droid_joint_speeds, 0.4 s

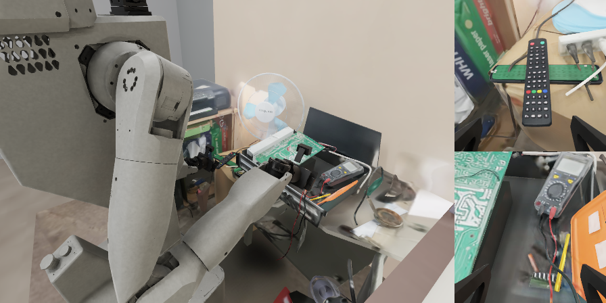R joints 30 -16 -19 131 -23 -45 -3, 426 -399 134, 85 -12 -51, -12 -99 2, 81. L joints -16 6 -16 -93 3 13 -28, 516 160 -103, 89 19 -41, 13 -98 -18, 80. Camera -240 -600 638, 64 55 -54, 65 -76 0

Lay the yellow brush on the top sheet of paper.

[-0.33, 0.06, 0.16, -0.25, -0.07, -0.38, -0.62, 0.57, 0.00, 0.00, 0.00, 0.00, 0.00, 0.00, 0.00, 0.10]
